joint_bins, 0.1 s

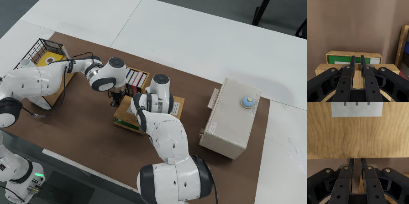R joints 16 14 9 -114 4 124 -66, 509 -137 63, -12 7 -99, 99 0 -12, 13. L joints -18 20 -23 -102 9 113 -132, 506 83 82, -10 8 -99, 99 5 -10, 14. Camera 5 -341 1189, 46 19 -87, 38 -93 0

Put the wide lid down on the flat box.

127 128 129 128 128 128 128 39 128 128 128 128 128 128 128 42
